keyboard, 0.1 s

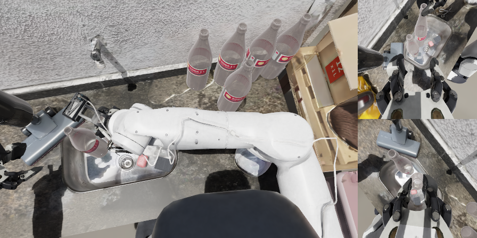R -239 710 218, -61 73 32, 45 -1 89, 26. L -399 661 92, 55 64 53, 69 0 -72, 62. Camera 1053, 0 95 30, 100 0 0

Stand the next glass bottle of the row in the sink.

R> s1 x26 L> z2
